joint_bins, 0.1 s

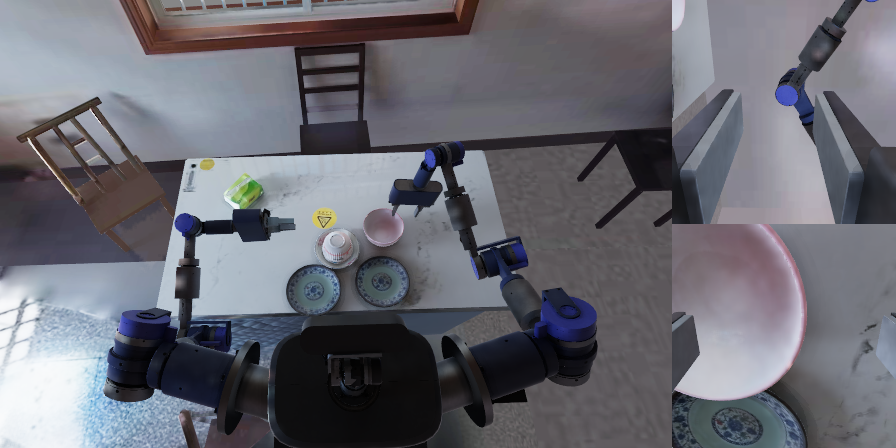R joints 147 -78 -97 -62 25 115 21, 584 -222 147, -1 14 -99, -1 -99 -14, 73. L joints 63 88 -104 -82 -88 89 -19, 486 169 264, 0 -100 1, 1 1 100, 29. Camera -159 18 1399, 49 0 -87, -3 -100 -2

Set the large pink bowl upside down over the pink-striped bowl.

128 128 128 129 128 129 128 206 128 128 128 128 128 128 128 80
